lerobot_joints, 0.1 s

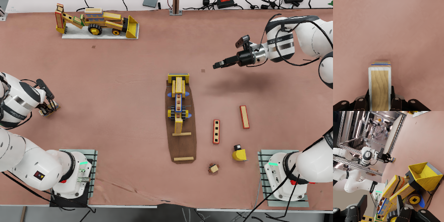R joints 10 31 -3 -119 82 92 -80, 475 -193 181, -22 97 -12, 35 -4 -94, 53. L joints -31 9 54 -163 -29 166 99, 303 706 30, 0 1 -100, -75 -66 0, 32. Camera -49 27 1057, 31 3 -95, 0 -100 -3
{"right_j1.pos": 10.2, "right_j2.pos": 31.0, "right_j3.pos": -3.4, "right_j4.pos": -118.6, "right_j5.pos": 82.3, "right_j6.pos": 91.9, "right_j7.pos": -80.3, "right_grip.pos": 60, "left_j1.pos": -30.6, "left_j2.pos": 8.8, "left_j3.pos": 53.7, "left_j4.pos": -162.9, "left_j5.pos": -29.2, "left_j6.pos": 166.5, "left_j7.pos": 99.3, "left_grip.pos": 36}

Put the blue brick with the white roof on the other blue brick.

{"right_j1.pos": 10.2, "right_j2.pos": 31.0, "right_j3.pos": -3.4, "right_j4.pos": -118.6, "right_j5.pos": 82.3, "right_j6.pos": 91.9, "right_j7.pos": -80.3, "right_grip.pos": 59, "left_j1.pos": -33.0, "left_j2.pos": 8.1, "left_j3.pos": 56.1, "left_j4.pos": -163.3, "left_j5.pos": -27.5, "left_j6.pos": 166.4, "left_j7.pos": 97.7, "left_grip.pos": 0}
